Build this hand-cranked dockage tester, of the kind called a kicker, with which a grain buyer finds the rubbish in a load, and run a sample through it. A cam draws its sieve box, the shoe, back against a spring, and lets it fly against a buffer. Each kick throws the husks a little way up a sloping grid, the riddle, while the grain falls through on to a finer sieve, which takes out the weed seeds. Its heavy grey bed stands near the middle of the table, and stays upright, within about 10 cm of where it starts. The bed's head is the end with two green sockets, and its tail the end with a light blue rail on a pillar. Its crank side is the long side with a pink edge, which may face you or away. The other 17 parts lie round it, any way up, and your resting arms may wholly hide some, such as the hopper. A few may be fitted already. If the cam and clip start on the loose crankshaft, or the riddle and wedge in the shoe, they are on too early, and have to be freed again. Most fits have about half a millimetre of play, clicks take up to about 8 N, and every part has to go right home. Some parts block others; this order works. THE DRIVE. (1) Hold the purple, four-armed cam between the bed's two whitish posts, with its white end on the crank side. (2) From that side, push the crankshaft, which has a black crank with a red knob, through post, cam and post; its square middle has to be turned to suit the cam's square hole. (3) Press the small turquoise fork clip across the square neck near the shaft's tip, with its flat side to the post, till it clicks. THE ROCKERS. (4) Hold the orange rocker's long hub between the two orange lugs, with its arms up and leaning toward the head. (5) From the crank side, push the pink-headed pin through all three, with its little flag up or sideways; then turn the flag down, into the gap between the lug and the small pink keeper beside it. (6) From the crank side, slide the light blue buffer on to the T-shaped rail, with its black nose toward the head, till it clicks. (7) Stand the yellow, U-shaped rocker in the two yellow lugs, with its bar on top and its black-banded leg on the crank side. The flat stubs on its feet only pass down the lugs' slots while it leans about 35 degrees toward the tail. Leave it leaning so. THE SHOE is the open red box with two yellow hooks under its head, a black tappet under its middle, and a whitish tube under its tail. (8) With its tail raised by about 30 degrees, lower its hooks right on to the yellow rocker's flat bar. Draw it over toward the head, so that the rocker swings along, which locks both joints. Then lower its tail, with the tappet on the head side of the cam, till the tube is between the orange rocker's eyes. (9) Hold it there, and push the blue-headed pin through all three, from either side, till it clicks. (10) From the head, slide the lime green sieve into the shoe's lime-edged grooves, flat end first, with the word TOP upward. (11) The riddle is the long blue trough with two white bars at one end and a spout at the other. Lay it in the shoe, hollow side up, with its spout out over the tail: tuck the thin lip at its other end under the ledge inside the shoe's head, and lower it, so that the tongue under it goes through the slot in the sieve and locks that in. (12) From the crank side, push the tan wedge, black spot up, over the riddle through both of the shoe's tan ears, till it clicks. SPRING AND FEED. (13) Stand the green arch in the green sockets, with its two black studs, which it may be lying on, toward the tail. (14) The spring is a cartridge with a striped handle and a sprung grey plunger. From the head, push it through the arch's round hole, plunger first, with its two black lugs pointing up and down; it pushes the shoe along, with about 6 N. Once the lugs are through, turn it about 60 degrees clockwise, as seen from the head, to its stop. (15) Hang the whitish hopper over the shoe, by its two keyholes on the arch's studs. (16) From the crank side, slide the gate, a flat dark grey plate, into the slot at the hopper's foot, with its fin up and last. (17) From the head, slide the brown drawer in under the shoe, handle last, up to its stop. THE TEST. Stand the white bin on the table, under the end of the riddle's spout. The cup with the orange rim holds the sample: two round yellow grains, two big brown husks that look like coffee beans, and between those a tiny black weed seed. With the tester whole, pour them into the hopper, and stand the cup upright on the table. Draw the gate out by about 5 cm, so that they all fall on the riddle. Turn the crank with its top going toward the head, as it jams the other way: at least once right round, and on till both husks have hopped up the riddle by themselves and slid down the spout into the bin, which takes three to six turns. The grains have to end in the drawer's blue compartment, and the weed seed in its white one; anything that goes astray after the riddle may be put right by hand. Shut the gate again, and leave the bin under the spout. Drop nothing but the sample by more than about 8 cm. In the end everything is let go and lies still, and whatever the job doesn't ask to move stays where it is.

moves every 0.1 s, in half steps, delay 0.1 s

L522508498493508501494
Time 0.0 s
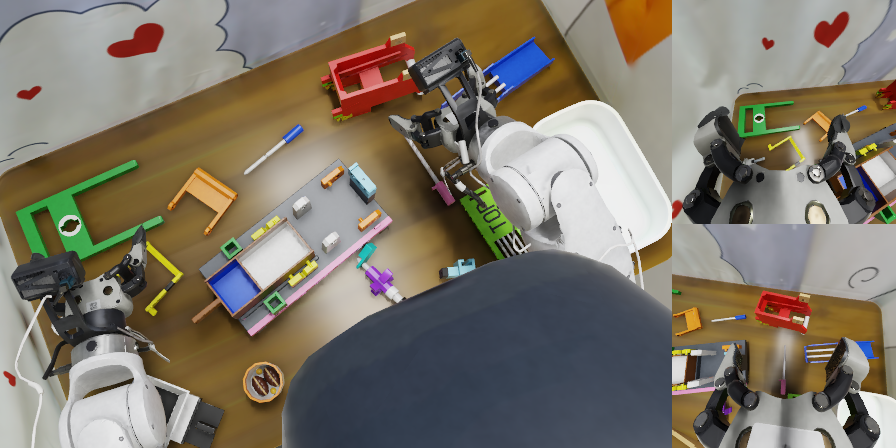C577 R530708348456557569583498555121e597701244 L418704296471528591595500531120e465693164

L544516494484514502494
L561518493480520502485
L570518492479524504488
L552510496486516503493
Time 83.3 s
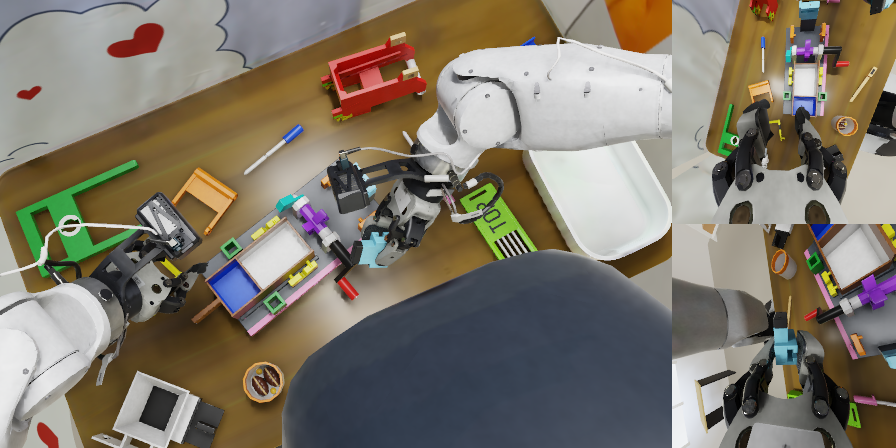C577 R513710288456563436480562575026e605630309 L454697289543575551565514425033e398636185

R457462504479500509490 L526490504509520504500
R459464505480500507490 L529488503509522504505e501516513
R454456502475498507490 L535486504511528505505e501518518
R462468502482498506490 L526488504507520503500
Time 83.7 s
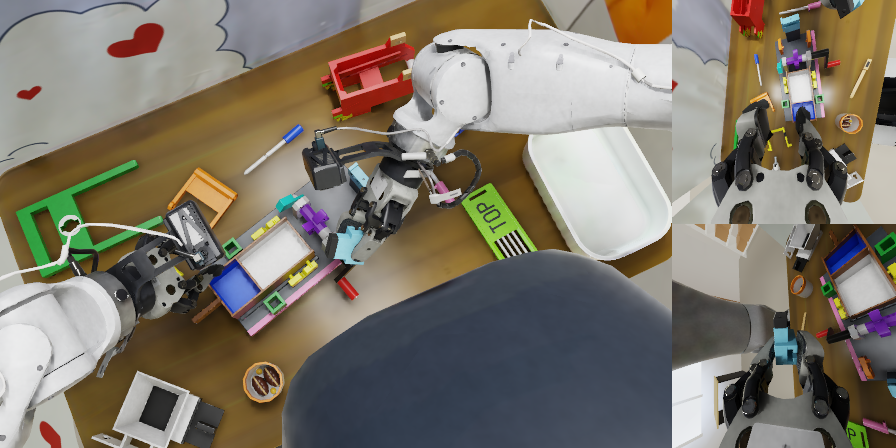C577 R506702287454550427476572565026e599632311 L459695289548574548552520417034e398637187

R471478503487500505490e484530502 L526488504509522504500
R471474501485500505490e487536501 L534484506513530505500
R478482502490500504490 L542482504513532505505
R493496501 L541482506515532506505
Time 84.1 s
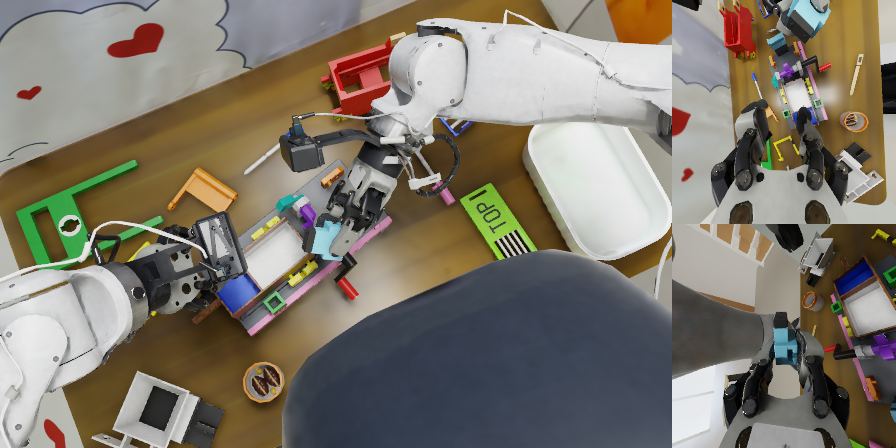C577 R498695287453539421473579555026e593637312 L466693289555572543534528410037e398639191

L541482506515534506505
L541482506513534505500
Re510520496 L541480506513532505500
Re510524496 L536482506513530505500
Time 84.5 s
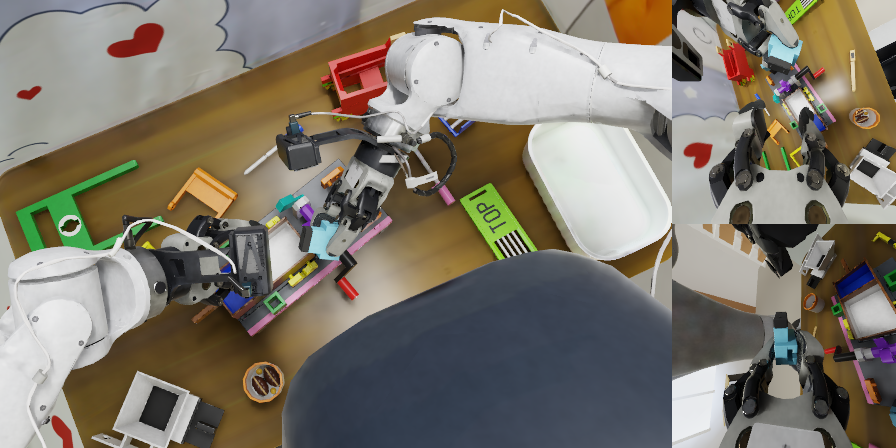C577 R498695287453538420472579554026e592638312 L476689290562571534507539408043e399642198

L524488506509520504500
L519490506507514503505e499480523
L520490504507516503505e499472523
L516494502505516504500
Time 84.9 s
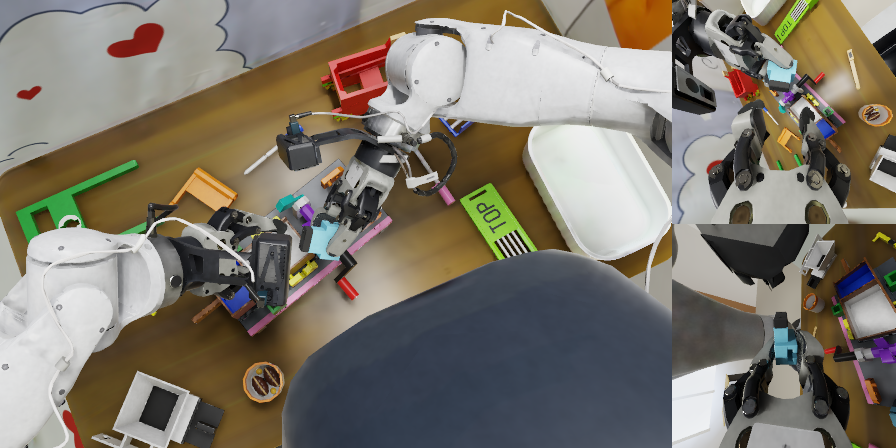C577 R498695287453537420472580554026e593640312 L481687290565570530494545411045e400642203

L514496502504512502500
Re509518495 L510496502504508502500
Re509520495 L510496502504508502500e498472514
L512494503506510502500e499466519
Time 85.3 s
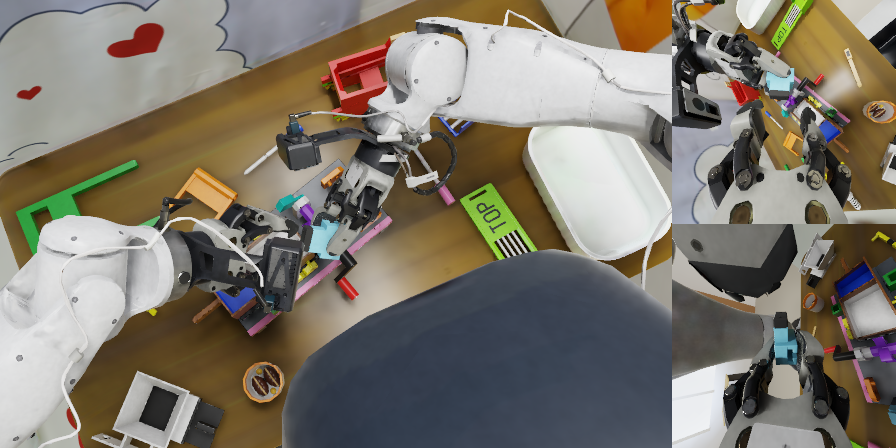C577 R498695287453538420472579554026e594642311 L485685290567570526484548414048e400639207

L510496502505512504500
L508498501501508503500
hold
Le499484502
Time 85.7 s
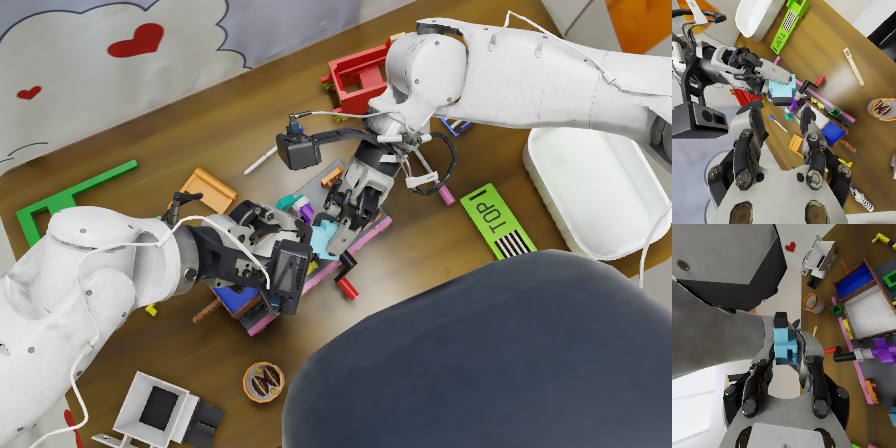C577 R497695287453537420472579554026e594643311 L487684291567570524478549416048e400636210

Le497484501
hold
hold
hold
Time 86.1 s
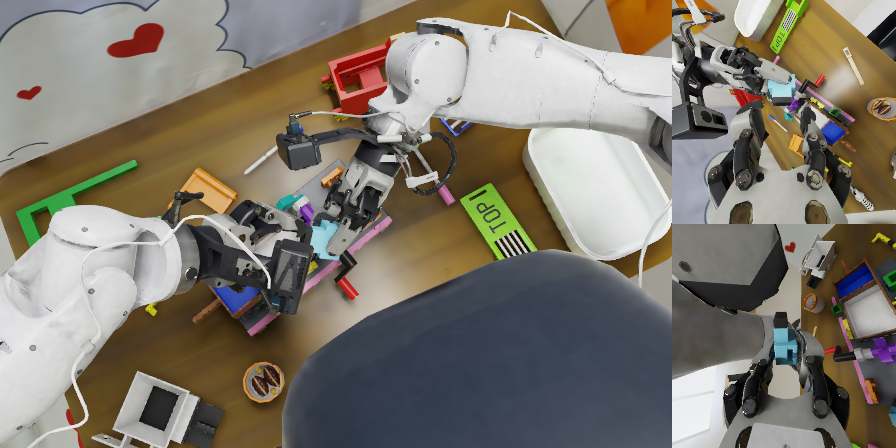C577 R498695287453537420472579554026e594643311 L487685291567571523477549416048e400634210

hold
hold
hold
hold
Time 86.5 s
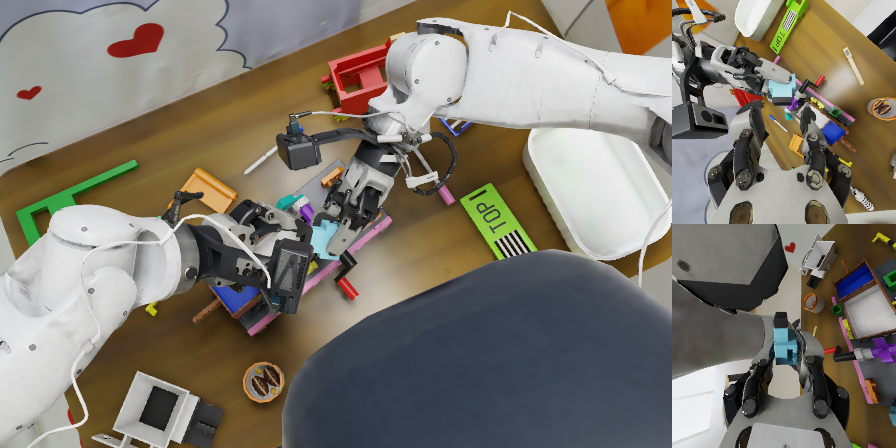C577 R498695287453537420472579554026e594643311 L487685291567571523478549416048e400634210

hold
hold
hold
hold
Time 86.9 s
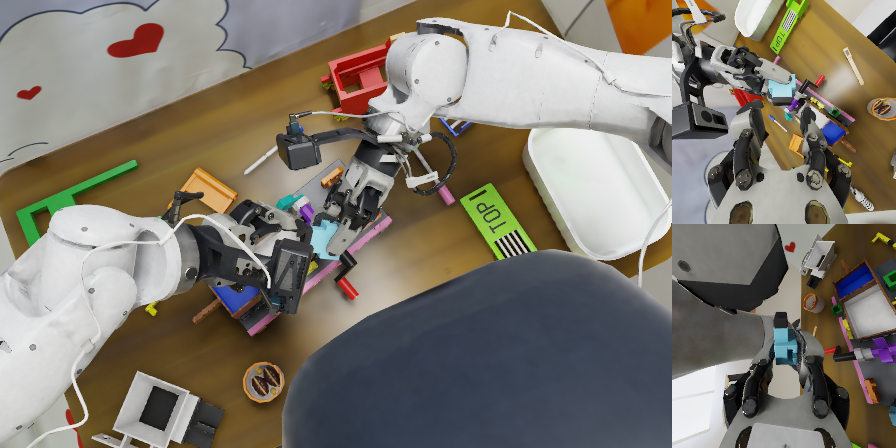C577 R498695287453537420472579554026e594643311 L487685291567571523478549416048e400634211

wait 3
L511508505
L520516508499498502500
L522518505
L513510501e504478517
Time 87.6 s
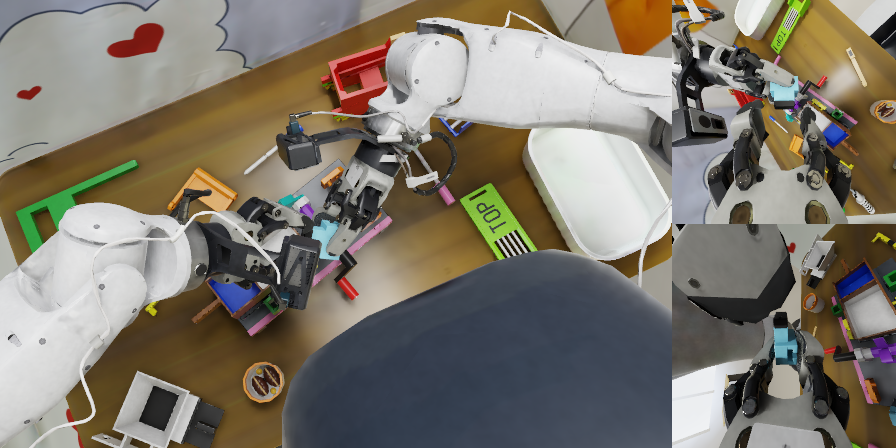C577 R498695287453537420472579554026e594643311 L489686292566571524478549416048e401634213

L510510502e503472514
L507510503
L511512500
L510512502
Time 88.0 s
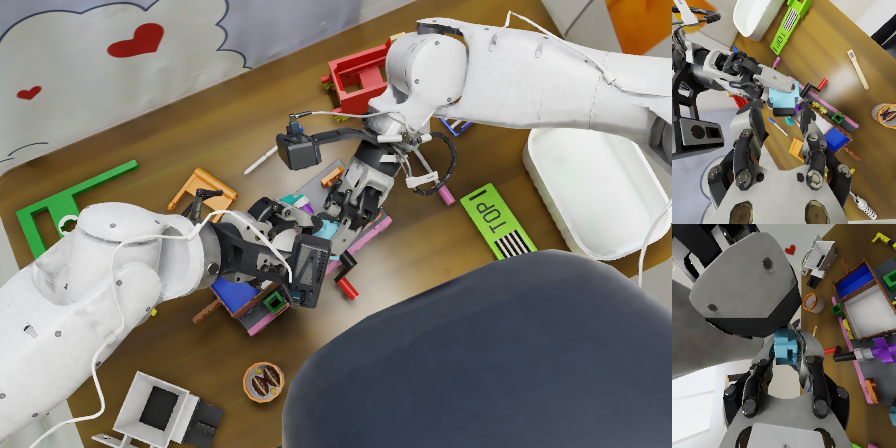C577 R498695287453537420472579554026e594643311 L491688292566571524478549415048e401631215

L510514502e505486515
L509512504e504482517
L504506502499502502460
L502502501500502500460
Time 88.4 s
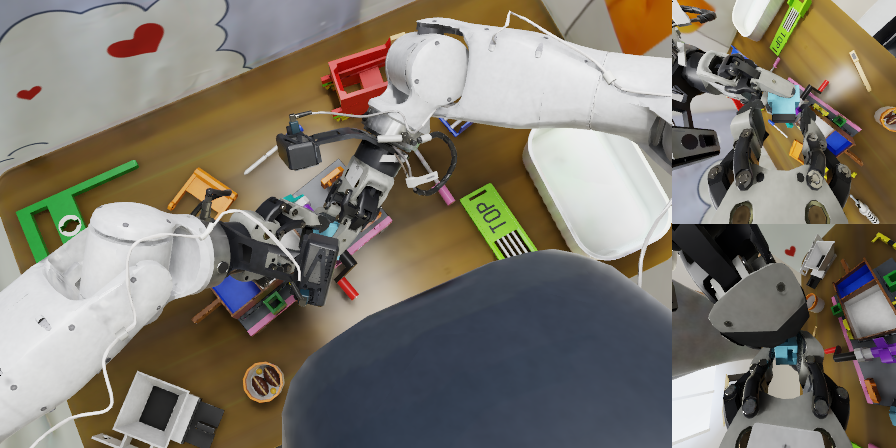C577 R498695287453537420472579554026e594643311 L493690293566571524478549415041e402630217

L500500500500500500466
L502500501500500500469
L502500501500500500469
L502500501500500500469
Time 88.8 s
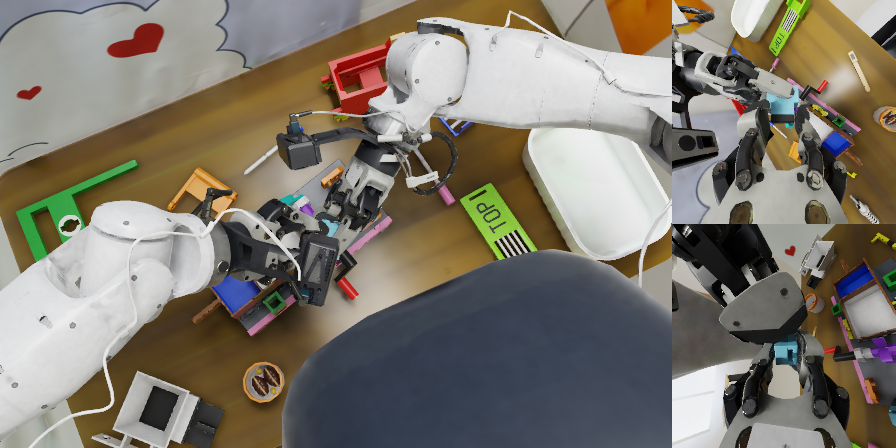C577 R498695287453537420472579554026e594643311 L493691293566571523478548415032e402629218

hold
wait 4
R500498500500500500519
R500498500500500500519
R500498500500500500519
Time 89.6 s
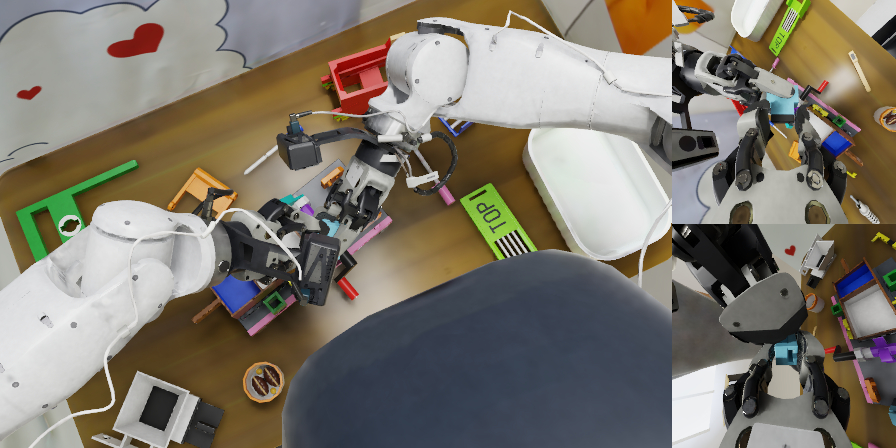C577 R498695287453537420472579554034e594643311 L493691293566571523478548415032e402629218

R499500502500500500506
R505496509
R510492517
R513488527
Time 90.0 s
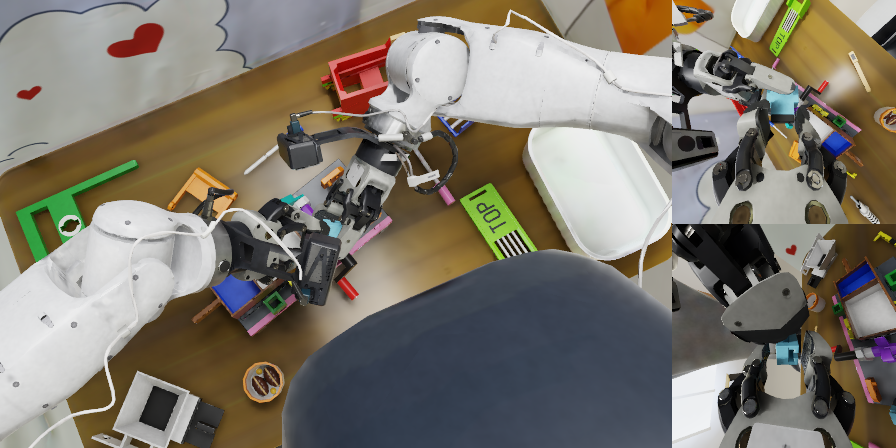C577 R498694288453537420472580553046e595643311 L493691293566571523478548415032e402629218

R512488529e512504496
R512490524e510504496
R509492519
R506496511
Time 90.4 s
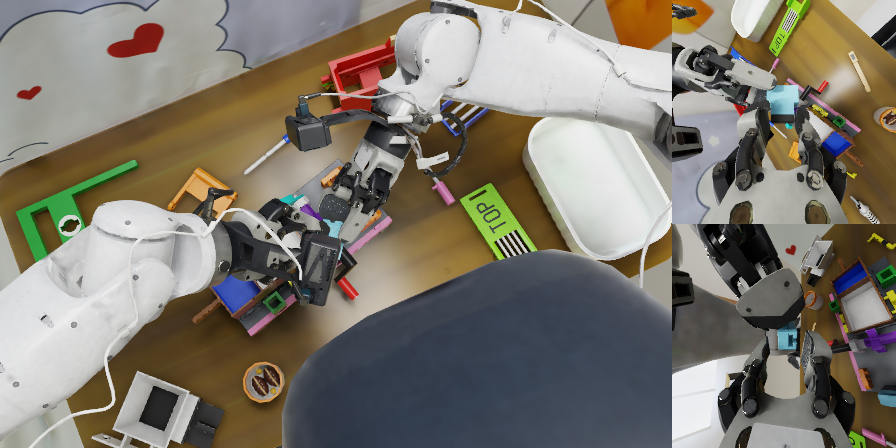C577 R500692292453537420472579554046e596643311 L493691293566571523478548415032e402629218

R504494512
R507494514
R506494516
R506494516
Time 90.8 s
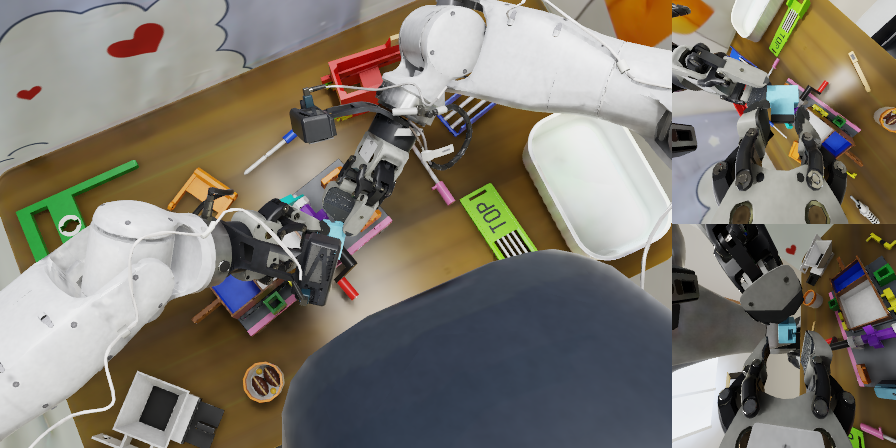C577 R502691294453537420472580553046e596643311 L493691293566571523478548415032e402629218

R505494513
R503496508
R502498505
R501498503
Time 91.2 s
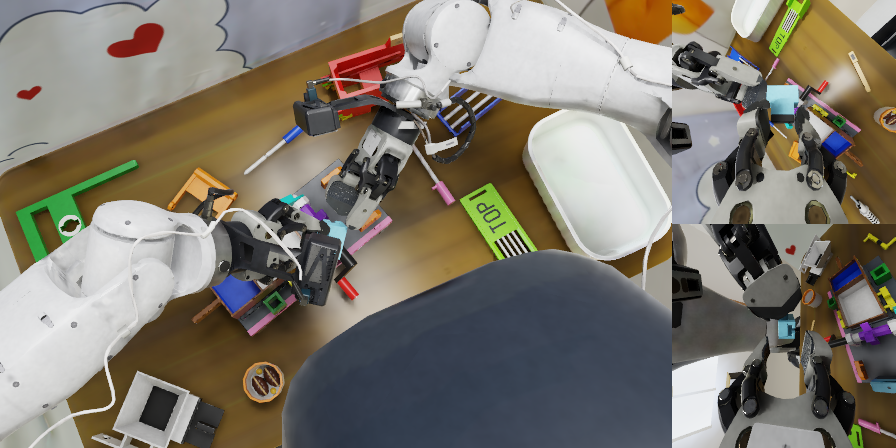C577 R503691296453537420472580554046e597642311 L493691293566571523478548415032e402630218

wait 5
R518506525503510497500 L507510505497492497490
R534514549508518492500 L513522510493486491490
R526512537507512494500 L509518504494492493490
R525510534504512495500 L509522504493490495490
R533516546507516494500 L516526509493486491490
